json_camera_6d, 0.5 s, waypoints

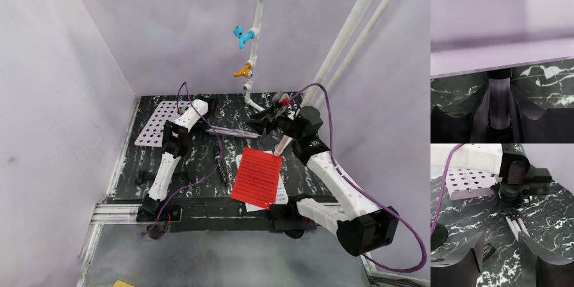R 140 -97 663, -85 -44 29, 53 -73 44, 36. L -98 -88 1003, -48 30 82, 22 -87 44, 19. Camera 853, -2 -51 -86
{"right": {"position": [0.140, -0.097, 0.663], "rotation": [-0.022, -0.527, -0.849, 0.529, -0.727, 0.438], "gripper": 0.036}, "left": {"position": [-0.098, -0.088, 1.003], "rotation": [-0.848, -0.393, -0.357, 0.217, -0.870, 0.442], "gripper": 0.019}}

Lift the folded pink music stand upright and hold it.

{"right": {"position": [0.140, -0.097, 0.662], "rotation": [-0.022, -0.527, -0.850, 0.529, -0.727, 0.437], "gripper": 0.037}, "left": {"position": [-0.103, -0.099, 0.951], "rotation": [-0.811, -0.447, -0.378, 0.292, -0.868, 0.402], "gripper": 0.000}}
